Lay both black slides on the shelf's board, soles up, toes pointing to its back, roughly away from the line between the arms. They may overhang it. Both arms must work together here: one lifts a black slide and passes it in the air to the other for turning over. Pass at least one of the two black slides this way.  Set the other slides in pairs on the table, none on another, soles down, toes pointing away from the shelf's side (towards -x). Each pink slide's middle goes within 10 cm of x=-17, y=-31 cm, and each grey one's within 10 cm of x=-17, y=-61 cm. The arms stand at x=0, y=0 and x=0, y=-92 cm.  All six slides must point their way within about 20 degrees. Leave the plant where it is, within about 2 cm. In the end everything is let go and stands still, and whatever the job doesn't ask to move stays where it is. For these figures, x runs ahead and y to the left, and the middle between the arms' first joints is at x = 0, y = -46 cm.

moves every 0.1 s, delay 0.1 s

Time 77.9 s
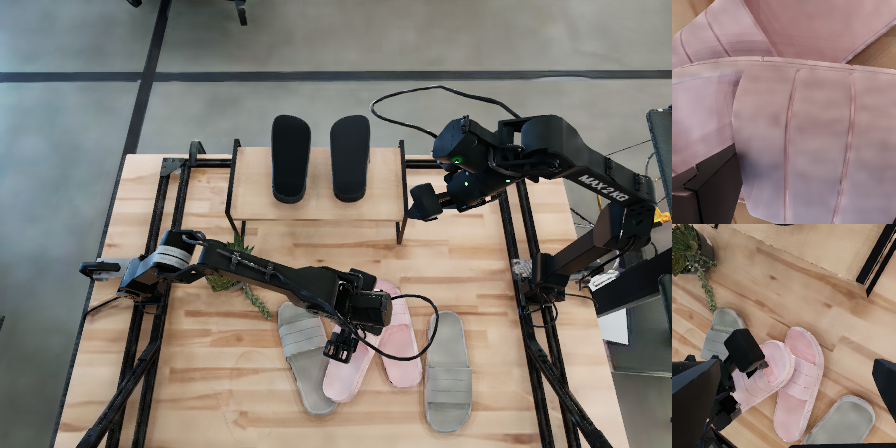C565 R538679338456590506582537542079 L512742302533595499466511407060

L499484500
L499473500
L499467500
L499467500
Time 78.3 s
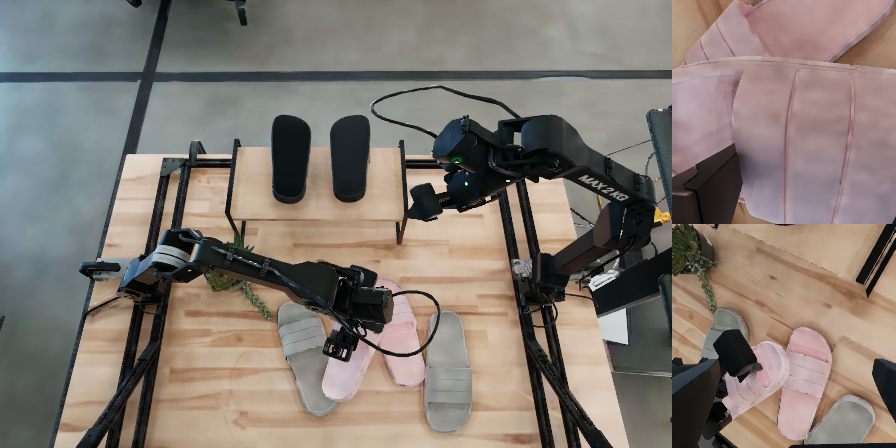C565 R538679338456590506582537542079 L512735302532595499466511407060

L500478501
L500489499
L500498500
hold
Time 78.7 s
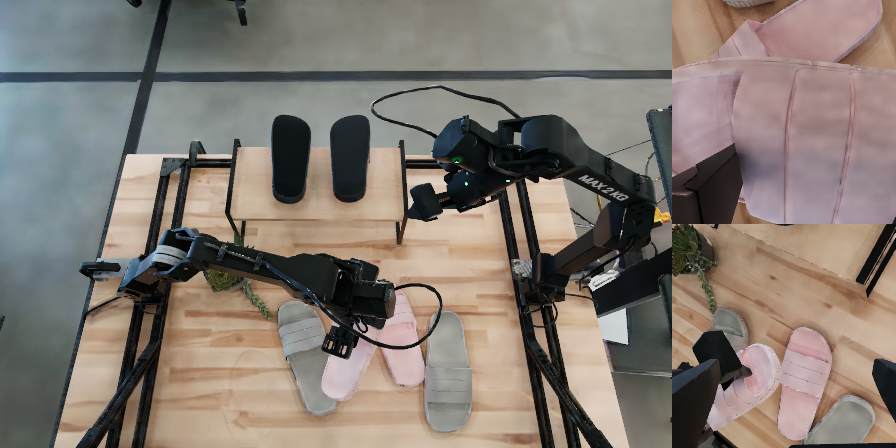C565 R538679338456590506582537542079 L512728302532595499466511407060

hold
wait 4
L498500498500501501490
L497500497501503501490
L493500495502506502490
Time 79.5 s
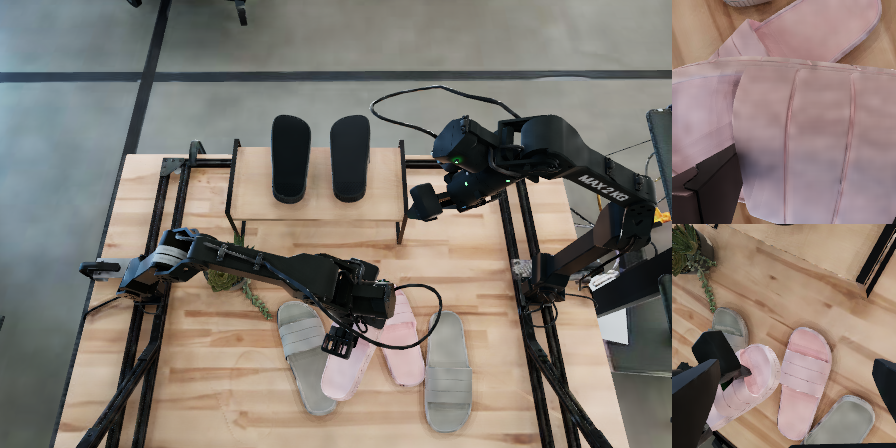C565 R538679338456590506582537542079 L511728302532595499465511407060

L490501493503508502490
L488501493503510503490
L488500492503510503490
L488499491503510503490
